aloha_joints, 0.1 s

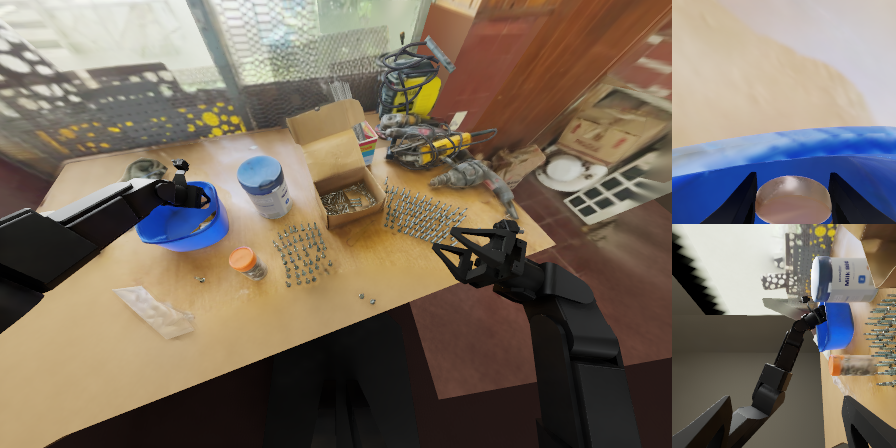R joints 25 15 -20 -127 -113 -16 63, 363 -183 252, 54 84 1, 1 1 -100, 64. L joints 35 -53 -51 59 66 -6 -38, 616 480 51, 50 -5 -87, -9 -100 0, 40. Torso joints 60. Base. Camera 217 26 568, 50 -1 -87, -1 -100 1
[0.616, -0.930, -0.893, 1.032, 1.155, -0.099, -0.658, 0.40, 0.429, 0.266, -0.346, -2.224, -1.972, -0.283, 1.104, 0.64, 0.060, 0.000, 0.000, 0.000]

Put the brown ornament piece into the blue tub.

[0.614, -0.918, -0.900, 1.013, 1.148, -0.097, -0.655, 0.56, 0.429, 0.266, -0.346, -2.224, -1.972, -0.283, 1.104, 0.65, 0.060, 0.000, 0.000, 0.000]
